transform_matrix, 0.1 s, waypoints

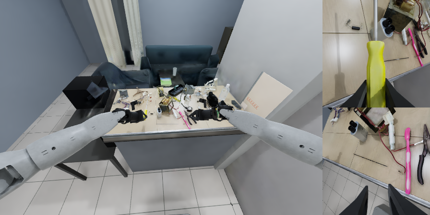R 638 -170 146, 47 62 -64, 34 -79 -51, 27. L 658 150 128, 51 -54 -67, -19 -83 52, 22. Base. Head -3 45. Camera 162 56 704, 71 -3 -70, -4 -100 0
right matrix: 0.816 0.343 0.465 0.638 -0.020 -0.787 0.617 -0.170 0.578 -0.512 -0.635 0.146; gripper: 0.027
left matrix: 0.840 -0.194 0.506 0.658 0.132 -0.833 -0.537 0.150 0.526 0.518 -0.674 0.128; gripper: 0.022
base: 0.000 0.000 0.000
head: -0.046 0.777

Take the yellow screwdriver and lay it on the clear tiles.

right matrix: 0.819 0.337 0.464 0.639 0.016 -0.822 0.569 -0.174 0.573 -0.459 -0.679 0.137; gripper: 0.028
left matrix: 0.846 -0.174 0.504 0.659 0.112 -0.866 -0.488 0.152 0.521 0.469 -0.713 0.120; gripper: 0.000
head: -0.045 0.767
